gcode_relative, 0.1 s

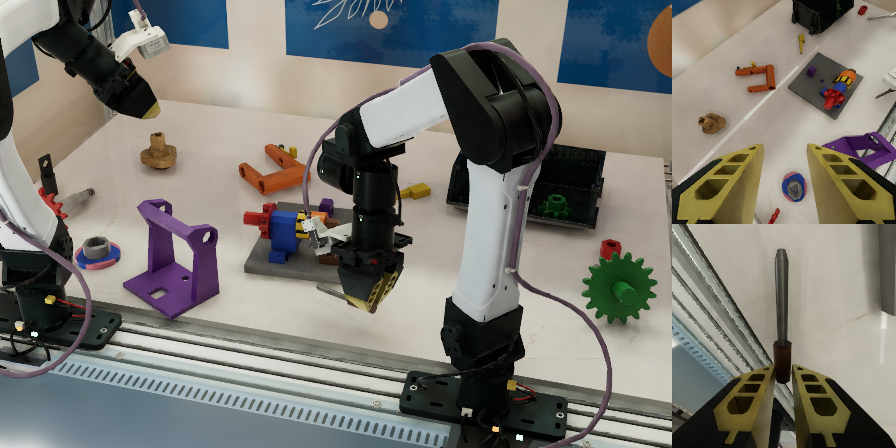R 117 -128 49, -20 -2 -98, 91 -38 -18, 15. L 270 252 230, 45 -49 -74, -74 -67 0, 40. Camera -816 -344 756, 82 23 -52, 27 -96 0

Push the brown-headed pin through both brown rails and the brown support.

T1 G91 G1 X-0.6 Y-0.5 Z-0.3 A0.0 B0.0 C0.0 S0.0
T2 G91 G1 X0.0 Y0.0 Z0.0 A0.0 B0.0 C0.0 S40.3
